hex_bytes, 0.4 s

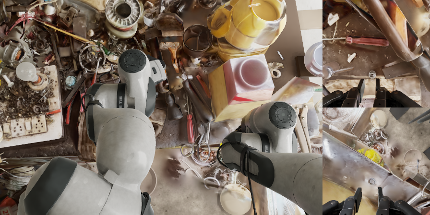R 279 1149 176, -4 100 6, -82 0 -58, 32. L -77 1145 294, -1 100 1, 92 2 -39, 24. Camera 1212, 0 98 21, 100 0 0

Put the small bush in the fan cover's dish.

800800800800800800A3C80B7FD86E83A80981DBA9
